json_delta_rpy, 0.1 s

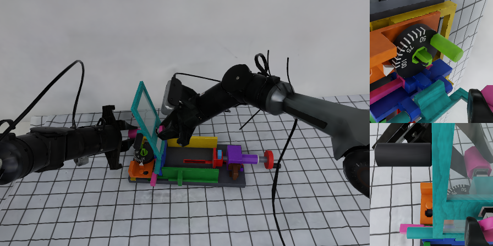R 400 102 158, 7 75 -66, 100 -8 1, 25. L 403 185 144, 66 -43 -62, 71 9 69, 22. Camera 24 39 577, 69 2 -72, -1 -100 -4

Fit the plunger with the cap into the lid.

{"right": {"grip": 0.00}, "left": {"position": {"x": -0.2, "y": -1.4, "z": 0.1}, "grip": 0.00}}
